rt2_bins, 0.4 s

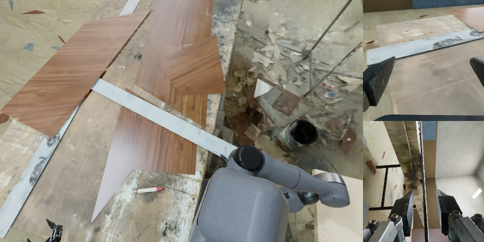R 53 -308 4, 83 -55 0, 0 0 100, 30. L 665 350 169, 94 -23 -25, -24 -97 -1, 88. Camera 145 49 1083, 18 -39 -90, -91 -41 0

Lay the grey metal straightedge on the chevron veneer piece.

0 123 120 128 128 129 120 175 128 128 128 128 128 128 0
